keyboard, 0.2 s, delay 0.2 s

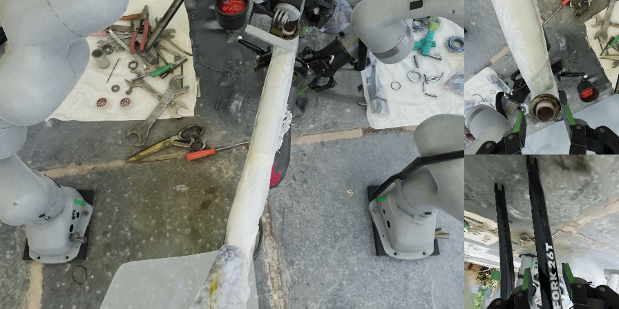R 180 995 604, -71 64 -29, 58 31 -75, 43. L 107 609 503, 7 98 19, -93 -1 36, 52. Camera 1147, -1 93 36, 100 1 0

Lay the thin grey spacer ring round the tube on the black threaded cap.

R> d27 r1 s3 i3 q1 l6 x1 L> a24 f1 s8 k2 q12 j1 x1
